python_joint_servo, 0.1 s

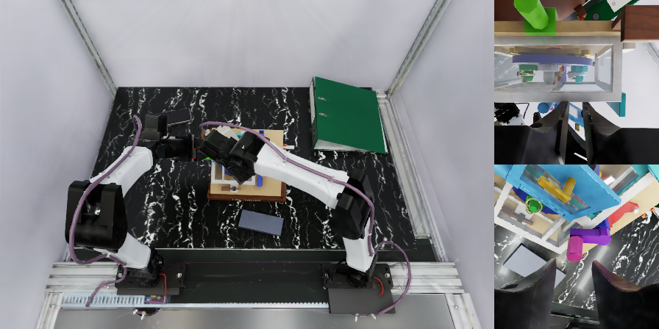R joints 60 112 108 -68 30 16, 268 10 193, 57 -3 -82, 51 -77 38, 40. L joints -7 89 56 -20 43 -95, 345 125 181, 37 -73 -58, 82 -3 57, 16. Camera -178 10 968, 51 1 -86, 0 -100 -1
right.servo_j([1.047, 1.962, 1.885, -1.188, 0.526, 0.279])
right.gripper.move(0.040)
left.servo_j([-0.116, 1.551, 0.983, -0.346, 0.746, -1.654])
left.gripper.move(0.016)

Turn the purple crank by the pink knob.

right.servo_j([1.029, 1.965, 1.844, -1.130, 0.519, 0.253])
